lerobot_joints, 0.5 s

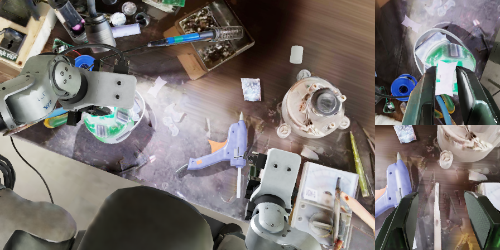R joints -23 -52 43 -38 82 27 -60, 232 -114 89, 66 8 -75, 12 -99 0, 44. L joints -47 91 -40 -31 -41 49 -48, 217 179 136, 8 -34 -94, -96 -28 2, 19. Camera 111 -7 1017, 14 6 -99, 39 -92 0
{"right_j1.pos": -23.3, "right_j2.pos": -52.3, "right_j3.pos": 42.6, "right_j4.pos": -38.2, "right_j5.pos": 82.4, "right_j6.pos": 27.4, "right_j7.pos": -60.2, "right_grip.pos": 54, "left_j1.pos": -46.9, "left_j2.pos": 91.3, "left_j3.pos": -40.0, "left_j4.pos": -30.6, "left_j5.pos": -41.1, "left_j6.pos": 49.1, "left_j7.pos": -48.5, "left_grip.pos": 23}

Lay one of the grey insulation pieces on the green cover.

{"right_j1.pos": -23.3, "right_j2.pos": -52.3, "right_j3.pos": 42.6, "right_j4.pos": -38.2, "right_j5.pos": 82.4, "right_j6.pos": 27.4, "right_j7.pos": -60.2, "right_grip.pos": 54, "left_j1.pos": -46.9, "left_j2.pos": 90.4, "left_j3.pos": -41.2, "left_j4.pos": -29.6, "left_j5.pos": -39.2, "left_j6.pos": 48.0, "left_j7.pos": -49.7, "left_grip.pos": 16}
